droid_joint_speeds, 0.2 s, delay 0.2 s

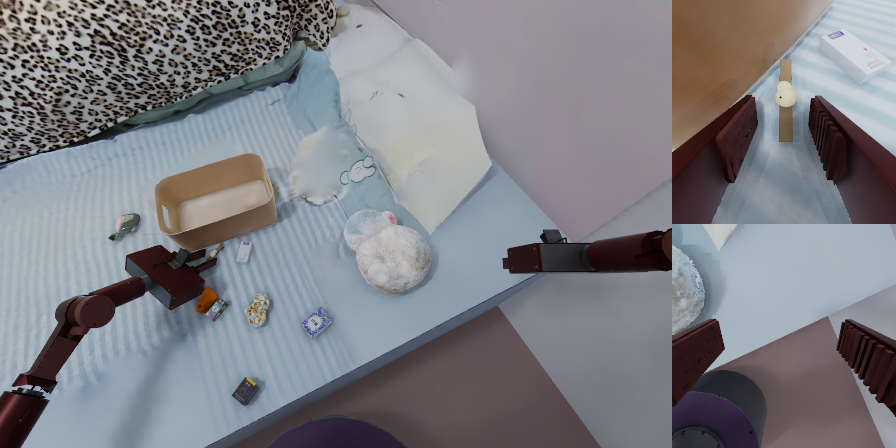R joints 150 -60 -96 -112 32 112 16, 544 -379 200, 34 0 -94, 0 -100 1, 76. L joints 50 78 -77 -83 -44 41 40, 635 340 17, 63 -47 -62, -59 -81 1, 34. Base. Head 0 60. Camera 295 -1 784, 50 0 -87, 0 -100 0

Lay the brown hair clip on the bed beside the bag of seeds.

[0.00, 0.00, 0.00, 0.00, 0.00, 0.00, 0.00, 0.17, 0.00, 0.00, 0.00, 0.03, -0.05, -0.05, 0.11, 0.64, 0.000, 0.000, 0.00, 0.00, 0.00]
